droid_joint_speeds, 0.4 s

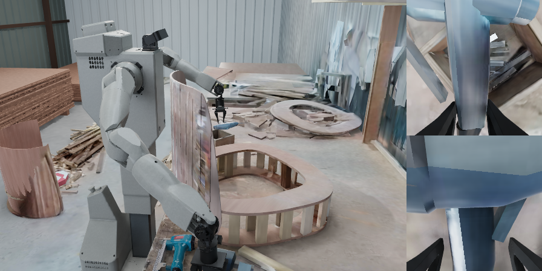R joints -35 -68 50 38 5 27 66, 475 -804 37, 5 11 -99, 99 -17 3, 65. L joints 30 94 -57 -104 17 9 55, 415 515 155, 8 -23 -97, -99 -12 -6, 31. Camera 560 -1745 881, -11 93 -34, 99 12 0

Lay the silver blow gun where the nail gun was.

[0.07, -0.23, -0.06, 0.33, -0.14, -0.13, 0.09, 0.28, -0.11, 0.18, -0.07, 0.09, 0.17, -0.22, -0.12, 1.00]
